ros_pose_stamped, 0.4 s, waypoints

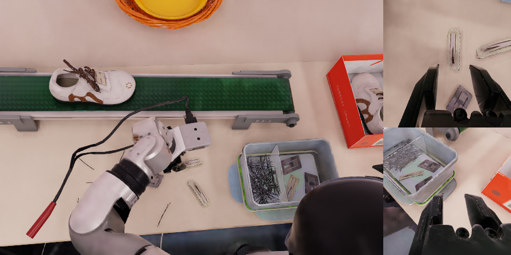R 228 -284 104, 57 58 -58, 71 -71 -2, 26. L 279 112 46, 8 -37 -93, -97 -25 2, 35. Camera -3 195 852, 40 -13 -91, -4 -99 12
right_pose: {position: {x: 0.2283, y: -0.2842, z: 0.1044}, orientation: {x: -0.823, y: -0.337, z: -0.420, w: 0.182}}
right_gripper: {position: 0.0261}
left_pose: {position: {x: 0.2794, y: 0.1123, z: 0.0465}, orientation: {x: 0.776, y: -0.601, z: 0.146, w: 0.124}}
left_gripper: {position: 0.0348}

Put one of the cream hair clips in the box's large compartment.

right_gripper: {position: 0.0258}
left_pose: {position: {x: 0.2807, y: 0.0949, z: 0.0188}, orientation: {x: 0.771, y: -0.609, z: 0.143, w: 0.121}}
left_gripper: {position: 0.0338}
